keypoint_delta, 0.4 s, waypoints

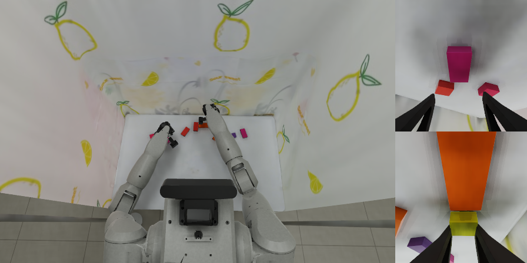R 112 1269 585, 27 96 -1, 1 1 100, 29. L -228 1236 508, -23 94 26, -75 0 -66, 63. Camera 1290, -1 92 39, 100 1 0

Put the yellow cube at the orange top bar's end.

R497500501501501528501500471 L500500500504500504497500498
